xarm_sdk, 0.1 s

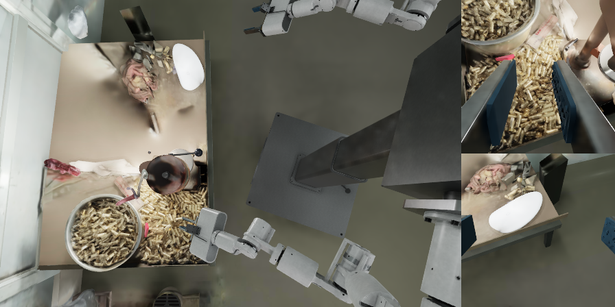R 525 -413 434, 76 1 -65, 0 -100 -2, 94. L 505 421 396, 72 6 -69, 6 -100 -2, 26. Base. Camera 375 276 1466, 5 -15 -99, -94 -33 0
right.set_servo_cartesian([524.7, -413.4, 434.4, -178.1, -49.4, -1.7])
right.set_gripper_position(850)
left.set_servo_cartesian([505.1, 420.9, 396.5, -178.6, -46.0, 2.6])
left.set_gripper_position(231)
base.move(0.0, 0.0, 0.0)

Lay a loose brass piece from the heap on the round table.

right.set_servo_cartesian([525.1, -413.3, 424.9, -178.1, -49.5, -1.7])
left.set_servo_cartesian([506.2, 422.2, 384.1, -178.5, -46.0, 3.4])
left.set_gripper_position(238)
